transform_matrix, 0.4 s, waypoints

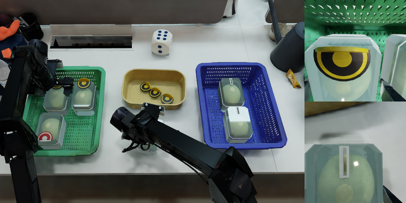R 346 20 58, 38 -14 -92, -27 -96 4, 88. L 494 370 78, 10 -1 -100, 3 -100 1, 88. Camera -1 4 872, 51 1 -86, 2 -100 0
right matrix: 0.885 -0.273 0.377 0.346 -0.236 -0.961 -0.142 0.020 0.401 0.037 -0.915 0.058; gripper: 0.088
left matrix: 0.995 0.026 0.095 0.494 0.027 -1.000 -0.007 0.370 0.095 0.009 -0.995 0.078; gripper: 0.088

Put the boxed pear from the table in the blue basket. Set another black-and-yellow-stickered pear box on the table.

right matrix: 0.883 -0.274 0.381 0.350 -0.239 -0.961 -0.139 0.021 0.404 0.031 -0.914 0.052; gripper: 0.063
left matrix: 0.995 0.036 0.091 0.496 0.036 -0.999 0.002 0.371 0.091 0.001 -0.996 0.067; gripper: 0.063
